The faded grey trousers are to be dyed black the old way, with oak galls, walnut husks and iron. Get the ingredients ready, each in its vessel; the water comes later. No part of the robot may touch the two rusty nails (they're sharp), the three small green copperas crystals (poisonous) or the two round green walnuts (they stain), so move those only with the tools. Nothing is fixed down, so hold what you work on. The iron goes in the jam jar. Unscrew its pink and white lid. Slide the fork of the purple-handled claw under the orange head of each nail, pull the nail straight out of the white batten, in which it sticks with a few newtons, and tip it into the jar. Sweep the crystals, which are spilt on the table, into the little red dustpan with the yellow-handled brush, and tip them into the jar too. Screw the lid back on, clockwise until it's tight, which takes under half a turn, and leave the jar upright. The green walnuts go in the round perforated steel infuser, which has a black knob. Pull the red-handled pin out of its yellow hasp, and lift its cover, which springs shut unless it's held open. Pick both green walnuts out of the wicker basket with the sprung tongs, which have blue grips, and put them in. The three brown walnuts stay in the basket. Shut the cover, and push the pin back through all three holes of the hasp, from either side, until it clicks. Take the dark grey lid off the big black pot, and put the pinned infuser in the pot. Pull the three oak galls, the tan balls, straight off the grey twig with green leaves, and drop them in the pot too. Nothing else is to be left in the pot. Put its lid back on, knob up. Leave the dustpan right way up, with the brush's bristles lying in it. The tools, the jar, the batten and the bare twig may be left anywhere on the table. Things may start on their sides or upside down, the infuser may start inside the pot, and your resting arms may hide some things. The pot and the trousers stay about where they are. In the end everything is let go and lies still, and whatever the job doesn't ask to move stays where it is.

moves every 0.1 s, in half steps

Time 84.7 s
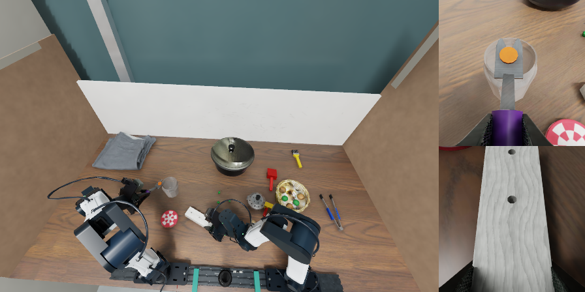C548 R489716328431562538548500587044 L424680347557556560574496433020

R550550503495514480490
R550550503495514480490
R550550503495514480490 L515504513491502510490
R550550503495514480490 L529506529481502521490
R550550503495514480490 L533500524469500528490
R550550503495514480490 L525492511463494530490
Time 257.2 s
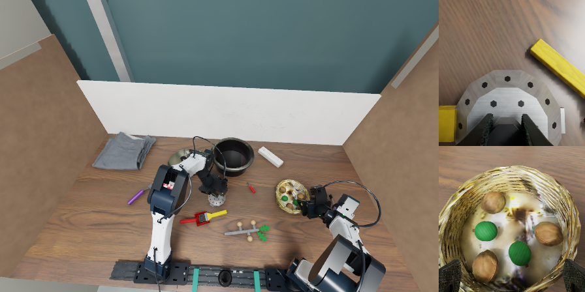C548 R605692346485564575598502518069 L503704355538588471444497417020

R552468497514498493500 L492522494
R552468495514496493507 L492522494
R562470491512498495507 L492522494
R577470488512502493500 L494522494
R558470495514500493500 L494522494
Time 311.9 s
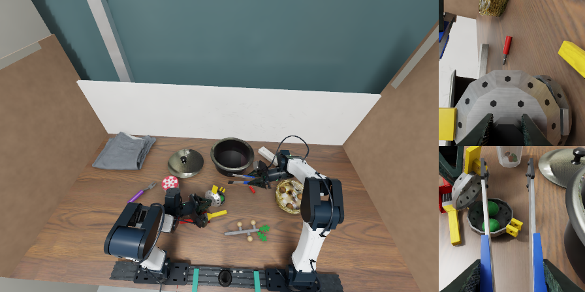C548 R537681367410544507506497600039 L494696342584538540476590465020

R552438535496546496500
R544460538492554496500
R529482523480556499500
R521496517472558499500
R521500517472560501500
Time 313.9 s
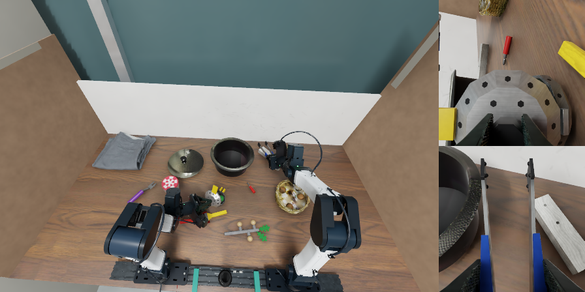C548 R571676399481556580597499524039 L494696342584538540476590465020

R535542526498548500500
R525568513496542500500
R520562501494532500500
R510570492494524500500
R500568494498518500500
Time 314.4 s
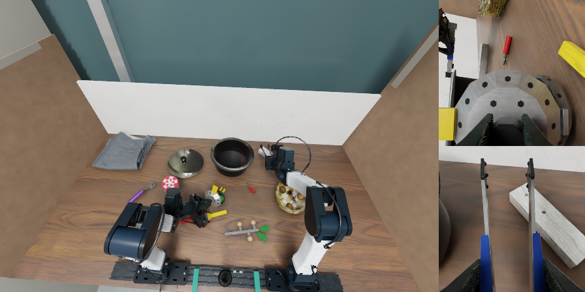C548 R572687403495557582600498507039 L494696342584538540476590465020

R490582493498514500500
R493568486496512500500
R493568486496512500500
R494562490500512500500
R492568490500510500500
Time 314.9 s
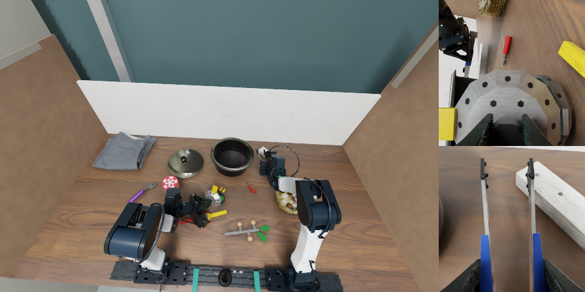C548 R568701403497557582600497505039 L494696342584538540476590465020

R495564484496510500500
R501550486496508500500
R504536492500506502500
R504532492
R503534490498504500500
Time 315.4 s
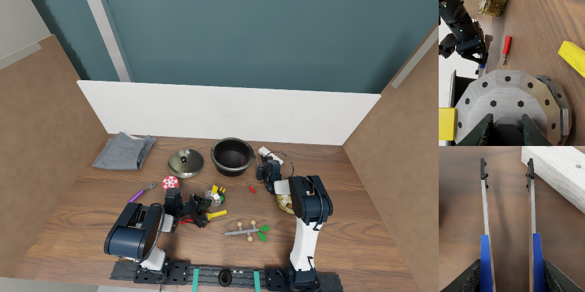C548 R567711403498558582600497505039 L494696342584538540476590465020

R503528488
R501520490
R502516492502502500500
R501514490
R503518488
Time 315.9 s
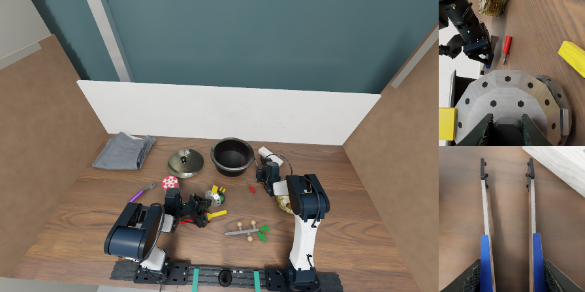C548 R567714403498558581600497505039 L494696342584538540476590465020

R503520490
R503516490
R503512490
R503506490
R503506490
R503506490
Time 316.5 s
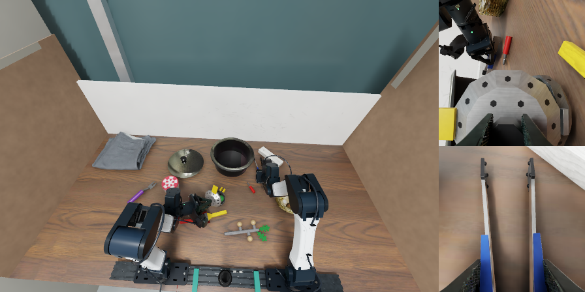C548 R567716403498558582600497505039 L494696342584538540476590465020

R503506490
R503506490
R502506492
R502506492
R502506494
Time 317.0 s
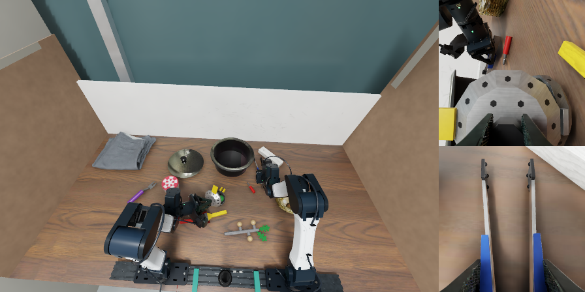C548 R567716402498557582600497505039 L494696342584538540476590465020

R502504494
R502504494
R502504494
R502504494
R502502496
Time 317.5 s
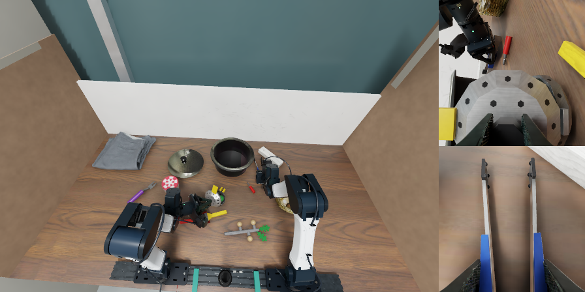C548 R567716402498557582600497504039 L494696342584538540476590465020

R502502496
hold
hold
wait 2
R502498500 L504500504492500506490
R502496500 L510498505483500513490
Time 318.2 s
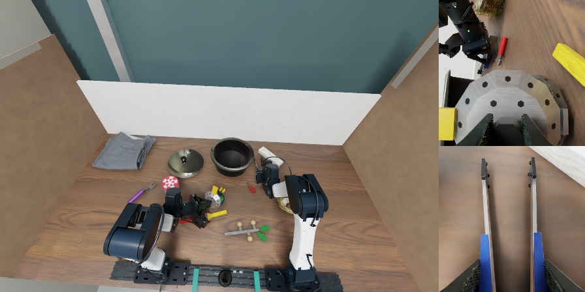C548 R567716402498557582600497504039 L494697342583541538475588460020

R500494502500500500519 L511490517481500517490
R500494502500500500519 L511492521481498521490
R498490506504500500509 L511494527479498525490
R496490508 L511494529475498527490
R496490506 L512496533473498529490
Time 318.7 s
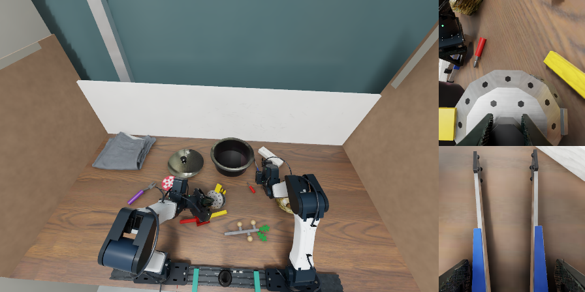C548 R568717401500559581600497502057 L497696344577560524463571441020

R496490506 L510500536474498531490
R496492506 L510506536472498533490
R496492506 L510506538472498533490
R496480496 L510510538472498533490
R497470484 L508512536472498531490
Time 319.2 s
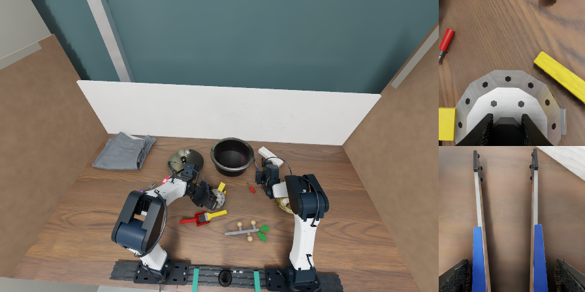C548 R568717400500559581600497502057 L500697348563578503450544425020

R494446468502492498500 L508516534472498531490
R488424463504488500500 L506518532472498531490
R487420479510488499500 L503516528481498525490
R485414483512484501500 L501516526483498523490
R485418473508480504500 L501516522481498525490
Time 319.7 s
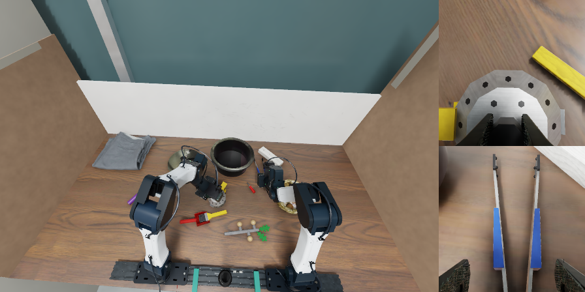C548 R566708391495561579600497509057 L502700352551585487445520419020

R486418469506476504500 L503518518479498523490
R476422461510470503493 L505520522479500529490
R473436449510466501493 L505518524480502533490
R475458449508468502500 L505516524486502531490
R471472447508466502500 L499516514491500518490
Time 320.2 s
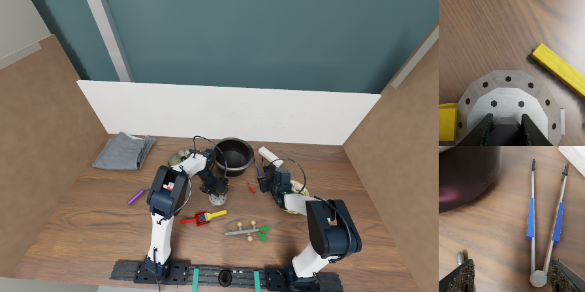C548 R561699380479560577596498527051 L504703355538588472442499418020

R471482447508466502500 L492514506494498508490
R474484453508468502500 L488512499494496504490
R480490465508476502495 L490510499494498504490
R485496475508482502495 L492510496494498504490
R489500481506488502500 L492510496496498504490
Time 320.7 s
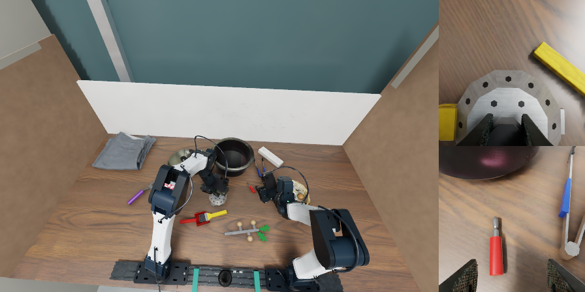C548 R556702369467560573591498542047 L504703355537588472443498418020

R493496486506490502500 L492508496496498504490
R494492492508492502500 L492508496496498504490
R496488498508494502500 L492508496496498504490
R496488498508494502500 L492508496496498504490
R496488500508494502500 L494508496496498504490
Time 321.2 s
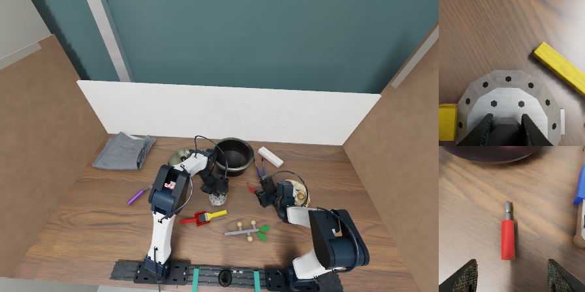C548 R555705365464561571589499546047 L504703355537588471443497418020

R496490498506496502500 L494508498
R496488500506496502500 L494506498
R498484504508496502500 L494504498
R499480510508498502500 L496504498
R499480512508498502500 L496504500
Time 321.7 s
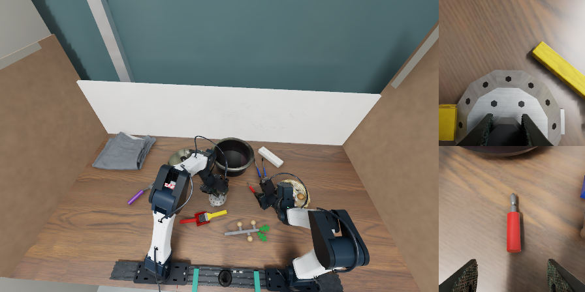C548 R554706363463562570588499548047 L504704355537588470444496418020

R499478512508498502500 L496502500
R499478512508498502500 L496502500
R501480512508500502500
R501484512506500502500
R502490508
R502492506
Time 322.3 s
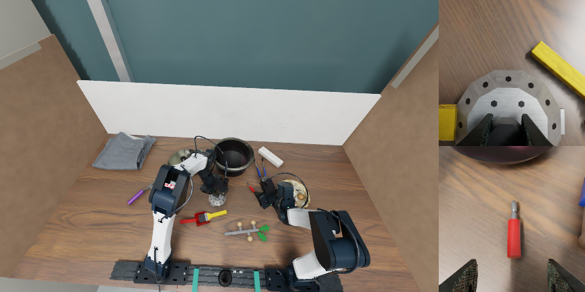C548 R554704364462559571587498549047 L504704355537588470444496418020

R502494506
R500494506
R500496506
R500496506
hold
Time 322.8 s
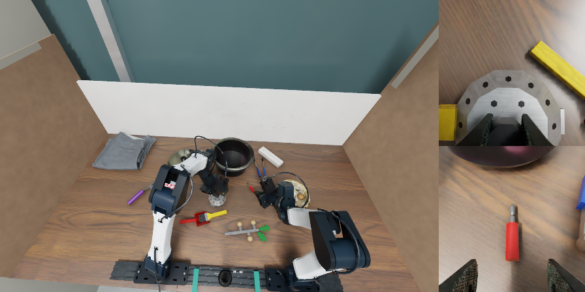C548 R554703365462559571587498549047 L504704355537588470444495418020

hold
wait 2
R491524516
R482544531498504500500
R483552521492504500500
R482562509488504499500
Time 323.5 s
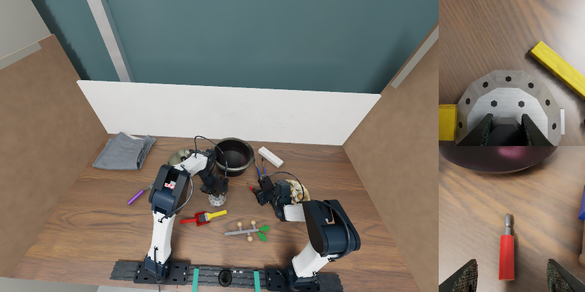C548 R553706369462557573588497548047 L504704355537588470444495418020

R485556511492504498500
R486552509492502498500
R488550503490502499500
R488542505492502500500
R488536505494502500500
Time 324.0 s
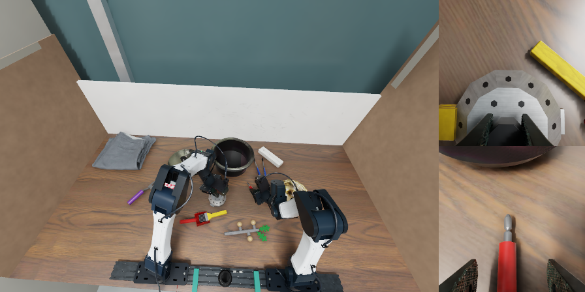C548 R550713373462557573588497548047 L504704355537588470444495418020

R490538501492502500500
R490536499492502498500
R488536501494502498500
R490532499494502498500
R496524490494500498500
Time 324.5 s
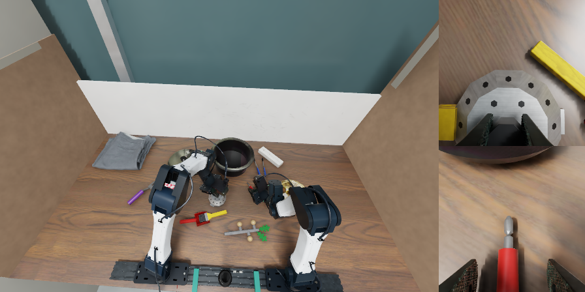C548 R549716375462557572587498548047 L504704355537588470444495418020

R501514484496500498500
R501512484
R501514484
R499514484
R497514484
R497514484
R497514482
R501514484
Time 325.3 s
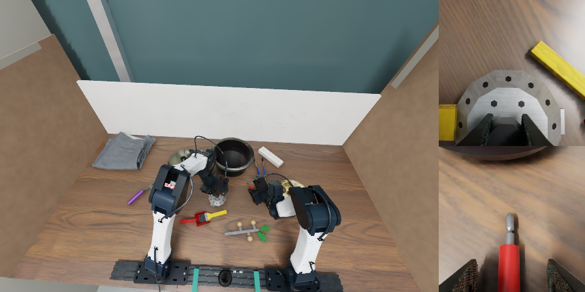C548 R549716374462558572587498548047 L504704355537588470444495418020

R501510490
R500504496
R500504496
R500502496
hold
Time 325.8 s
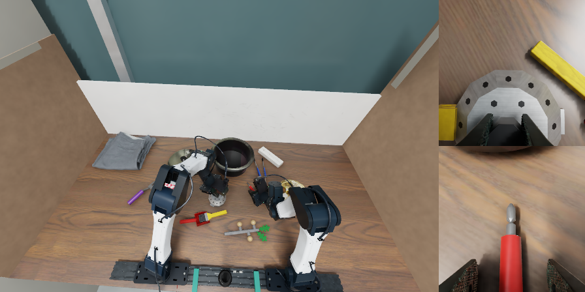C548 R550717373462559572588498548047 L504704355536588470444495418020

hold
hold
R498500500500498500460
R498500500500498500460
R500500500500500500483
R500500500500500500494
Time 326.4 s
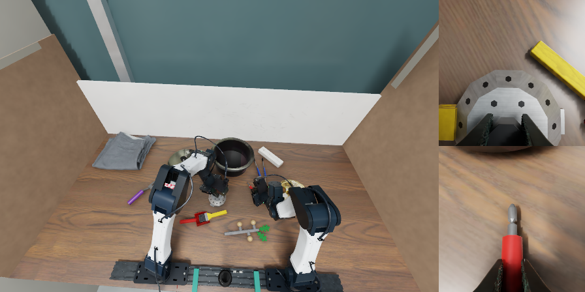C548 R549717373462559572588498548013 L504704355536588470444495418020

R500500500500500500494
R500500500500500500494
R496470500502496500490 L500504502
R492440498504494502490 L498506502
R492438502508494502490 L498508502
R475460489508484504490 L498506500
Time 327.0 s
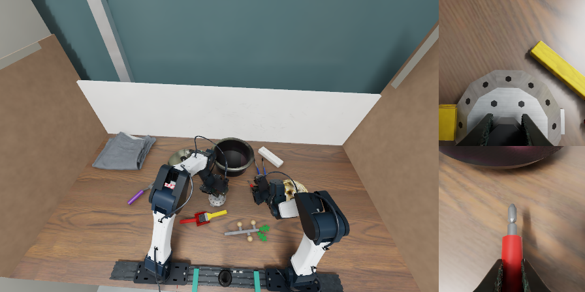C548 R549711373462558572587497549013 L504704355536588470444495418020

R460498464498474502490 L496506498
R439508445496460502490 L496506498
R425498442500452504490 L496506498
R438486459504460506490 L496506498
R438484459504458506490 L496506498
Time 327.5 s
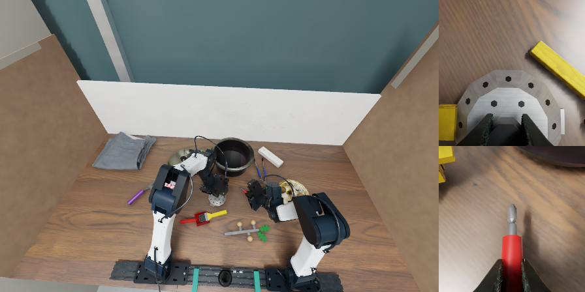C548 R539712364447559561574498567013 L504704355536588470444495418020

R438484459504460506490 L496506496
R440484463504462504490 L496506496
R446490469502466504490 L496506496
R457496474502472504490 L496506496
R461496482502476504490 L498506496
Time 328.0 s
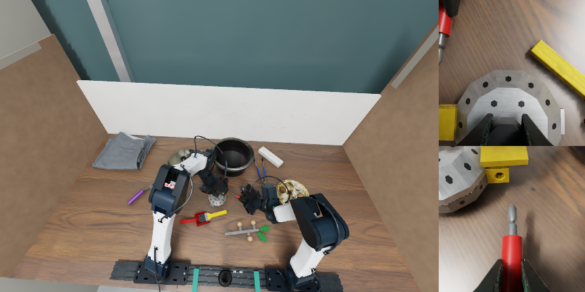C548 R529712357436559549560498580013 L504704355537588470444495417020

R465498486500478504490 L498506496
R473500489500482504490 L498506496
R478500503500490504490 L498506496
R481502513500496502490 L498506496
R481504521498500502490 L498506496
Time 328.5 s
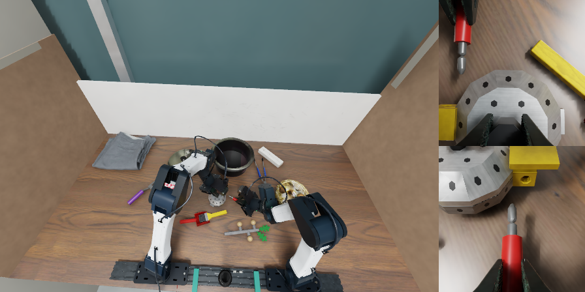C548 R525712355432559545554498584013 L504704355537588470444495417020

R485502527500504502490 L498506496
R489502527500506502490 L498506496
R493502522498506502490 L498506494
R495502518 L498506496
R495500516 L498506496
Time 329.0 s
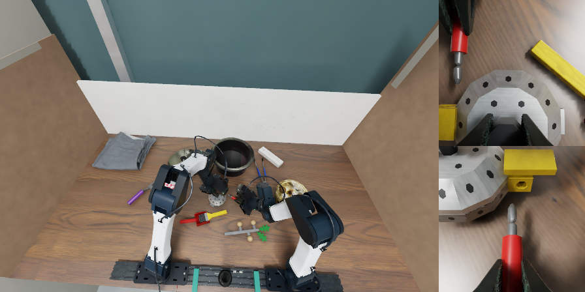C548 R524713357433559546555497584013 L504704355537588470444495417020

R495500514 L498506496
R495500512 L498506496
R495498510 L498506496
R496498506 L498506496
R498498504 L498506496
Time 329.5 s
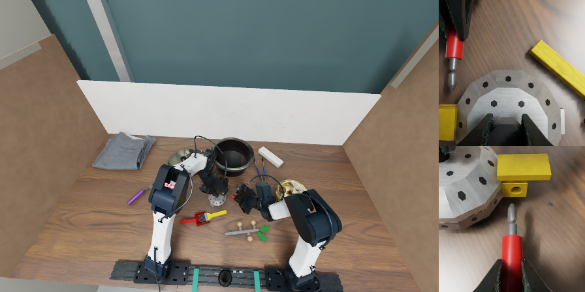C548 R523713358433558546556498583013 L504704355537588470444495417020

L498506496
L498506496
L498506494
L498506496
R498500506502500498490 L498506494
R497502512502500496490 L498506496
R495504514502500494490 L498506494
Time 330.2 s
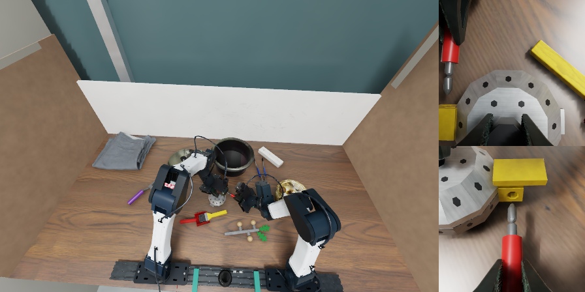C548 R523712360433558547556497583013 L504704355537588470444495417020

R497506510502500494490 L498506494
R494508502 L498506494
R492506498498498498490 L498506494
R492504498 L498506494
R498504500 L498506494
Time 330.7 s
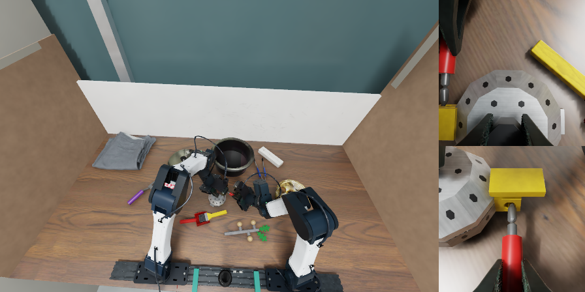C548 R521712362434558547556496583013 L504704355537588470444495417020

R500504496 L498506496
R500506494 L498506496
R500504494 L498506496
R500504494 L498506494
R500504496 L498506496
L498506496
L498506496
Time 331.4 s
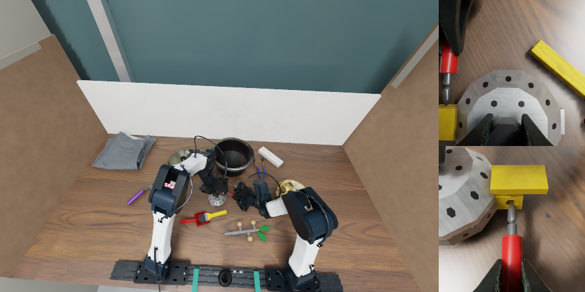C548 R521713361434559546555497583013 L504704355537588470444495417020

L498506496
L498506494
R496500500500498500507 L498506496
R494500502 L498506496
R490500504 L498506496
R488502505 L498506494
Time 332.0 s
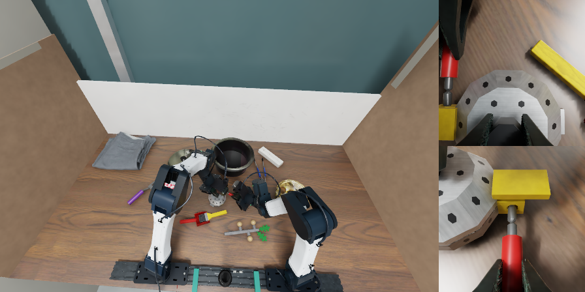C548 R520713362433559546555497584014 L504704355537588470444495417020

R486502507 L498506494
R483502511 L498506496
R483502511 L498506494
R482502509 L498506496
R484502507 L498506494
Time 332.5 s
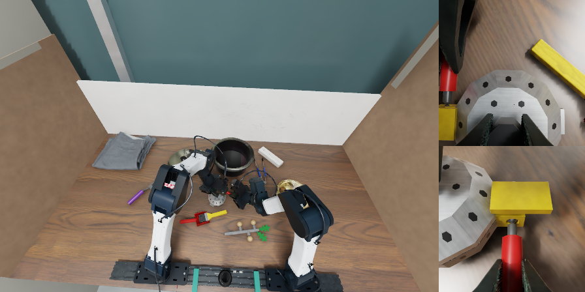C548 R517713364434559546554496584014 L503704355537588470444495417020

R484502509 L500506494
R484502509 L500506494
R484502509 L500506494
R488500505 L500506494
R494502502 L500506494
